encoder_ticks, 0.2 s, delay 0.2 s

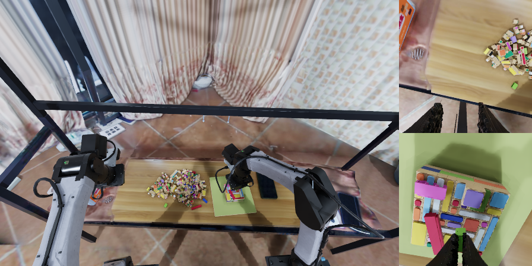R joints 30 110 81 -62 0 14, 302 -135 69, -1 -1 -100, 27 -96 1, 6. L joints 6 75 83 -76 0 -1, 275 340 250, 36 4 -93, 12 -99 0, 31. Camera -48 63 843, 67 -5 -74, -6 -100 1
2392,3299,2972,1344,2051,2207,6,2117,2906,2993,1180,2049,2033,31

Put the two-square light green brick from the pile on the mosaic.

2391,3308,2951,1382,2052,2198,2,2117,2906,2993,1180,2049,2033,30
